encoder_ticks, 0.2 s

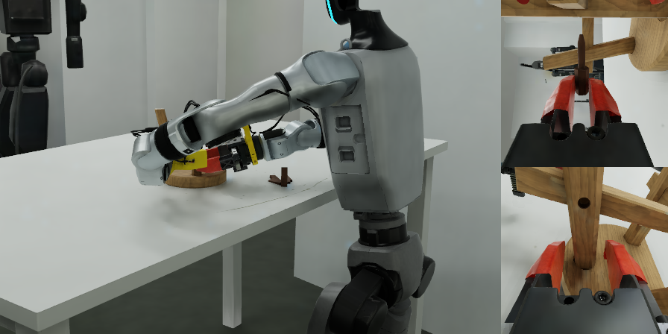R joints -38 -19 56 -2 29 18 -18, 319 79 49, 72 65 -25, 69 -68 22, 35. L joints -55 58 -69 50 44 -53 54, 355 141 89, 58 -81 4, 3 -3 -100, 11. Camera -548 1095 352, 57 -79 -23, -81 -59 1
1614,1834,2682,2022,2380,2248,1840,35,1421,2712,1266,2621,2543,1449,2657,11

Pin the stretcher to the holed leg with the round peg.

1599,1853,2680,2062,2377,2235,1851,31,1421,2712,1266,2621,2543,1449,2657,0
